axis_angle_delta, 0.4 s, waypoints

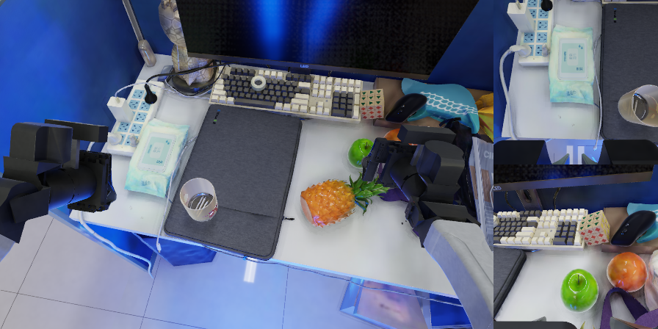R 562 -238 113, 85 21 -49, 17 -98 -13, 74. L 338 305 198, 57 1 -82, 3 -100 0, 14. Camera 159 -20 763, 47 12 -88, 20 -98 -2

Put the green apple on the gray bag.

right position: 0.0 0.1 0.0
left position: -0.1 2.6 0.8; rotation: 0.03 -0.98 0.20 5.9; gripper: 1.4
